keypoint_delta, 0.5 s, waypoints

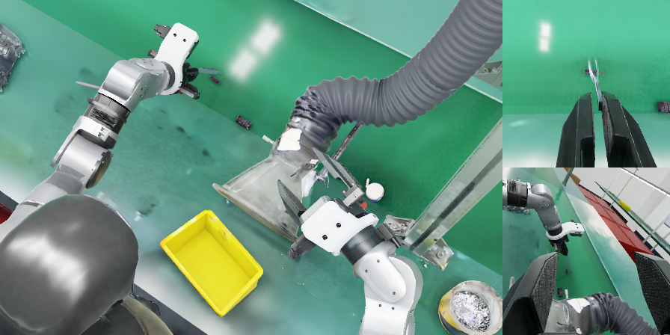R 61 619 292, -57 2 82, 69 -53 49, 56. L -107 860 618, 38 71 59, 84 0 -55, 5. Camera 964, 0 90 43, 100 0 0

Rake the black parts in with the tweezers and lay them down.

R500500500497502498503498502 L483510479497497505506498499
